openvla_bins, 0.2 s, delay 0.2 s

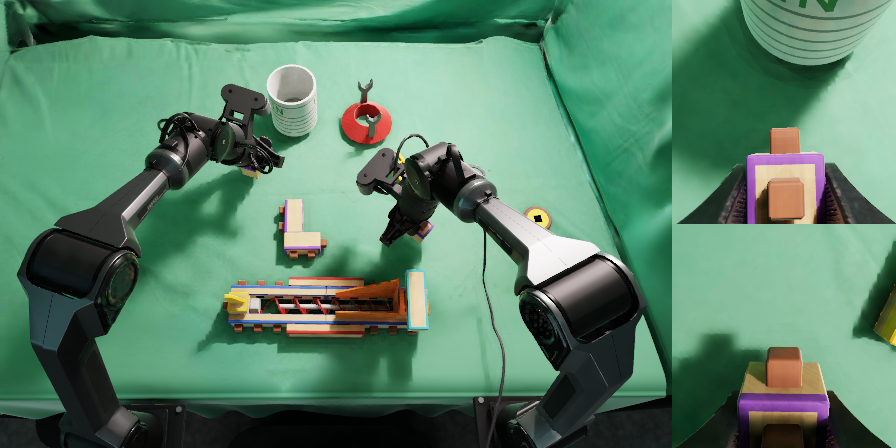R 125 -8 870, -2 31 95, 64 -73 25, 31. L -141 -134 904, 22 -11 97, 93 34 -17, 31. Camera 851, 1 -38 -92

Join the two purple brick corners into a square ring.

139 116 122 165 123 98 0 149 137 106 132 156 89 0
